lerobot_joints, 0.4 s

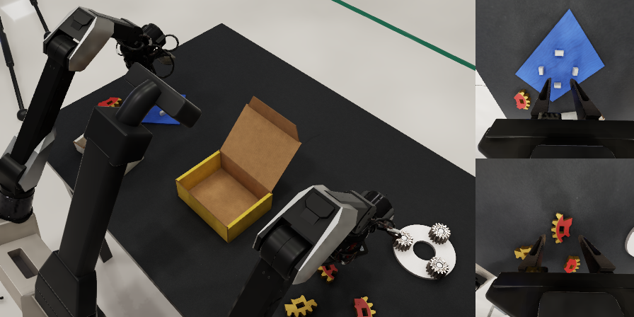R joints -4 99 -80 38 11 -62, 377 -304 51, 10 18 -98, 87 -49 0, 64. L joints 11 104 -90 39 -8 11, 417 389 55, 19 -1 -98, -4 -100 0, 34. Camera -106 -516 964, 45 47 -76, 72 -69 0
{"right_j1.pos": -4.2, "right_j2.pos": 98.8, "right_j3.pos": -80.3, "right_j4.pos": 38.4, "right_j5.pos": 11.2, "right_j6.pos": -62.0, "right_grip.pos": 66, "left_j1.pos": 11.4, "left_j2.pos": 103.6, "left_j3.pos": -90.1, "left_j4.pos": 38.6, "left_j5.pos": -8.4, "left_j6.pos": 11.4, "left_grip.pos": 35}

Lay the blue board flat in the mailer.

{"right_j1.pos": -4.2, "right_j2.pos": 98.8, "right_j3.pos": -80.3, "right_j4.pos": 38.4, "right_j5.pos": 11.2, "right_j6.pos": -62.0, "right_grip.pos": 66, "left_j1.pos": 11.4, "left_j2.pos": 103.7, "left_j3.pos": -90.2, "left_j4.pos": 38.6, "left_j5.pos": -8.4, "left_j6.pos": 11.4, "left_grip.pos": 75}
